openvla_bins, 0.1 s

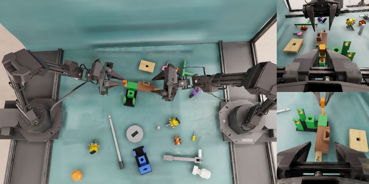R 72 -31 1020, -84 7 54, 11 -95 29, 54. L -70 -49 1013, 98 18 13, -14 96 -24, 11. Camera 1039, -1 -28 -96

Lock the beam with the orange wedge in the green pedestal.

128 128 128 128 128 128 198 128 128 129 128 127 129 0
